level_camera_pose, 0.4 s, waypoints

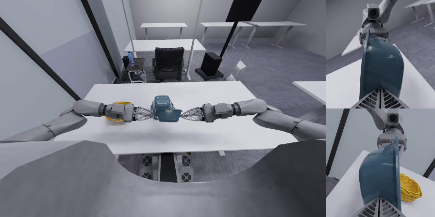R 107 430 294, -96 27 4, -9 -42 90, 0. L -54 425 297, 97 25 5, -7 41 -91, 0. Base. Head 0 51. Camera 672, -1 77 63, 100 1 0
R527608323404527504491458590000 L487606324597525505493541409000 B500500500 E500500

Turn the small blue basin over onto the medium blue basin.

R526600327401514501501494600000 L486599328599513503502506400000 B500500507
